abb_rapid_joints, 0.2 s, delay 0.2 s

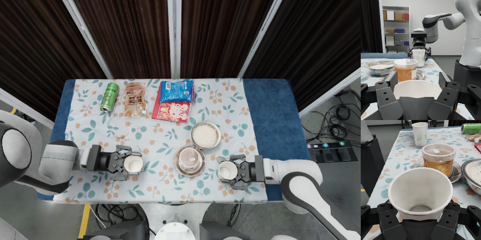R joints 57 -79 -123 -153 -38 130 -145, 306 -224 45, 5 91 -42, 100 -7 -3, 59. L joints 16 33 4 -142 -67 86 131, 325 122 95, -6 -100 -1, -100 6 1, 64. Camera 185 -35 882, 39 -1 -92, 1 -100 2
T_ROB_R: MoveAbsJ [56.8,-79.3,-122.6,-152.6,-37.8,130.0,-144.9], vmax, fine, tool0;
T_ROB_R: g_MoveTo 59.2;
T_ROB_L: MoveAbsJ [15.8,33.3,4.2,-141.7,-67.2,86.4,131.0], vmax, fine, tool0;
T_ROB_L: g_MoveTo 63.6;

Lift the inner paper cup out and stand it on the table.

T_ROB_R: MoveAbsJ [56.8,-79.2,-122.6,-152.6,-37.8,130.0,-144.9], vmax, fine, tool0;
T_ROB_R: g_MoveTo 85.0;
T_ROB_L: MoveAbsJ [15.6,33.3,4.2,-141.8,-67.2,86.4,131.0], vmax, fine, tool0;
T_ROB_L: g_MoveTo 84.7;
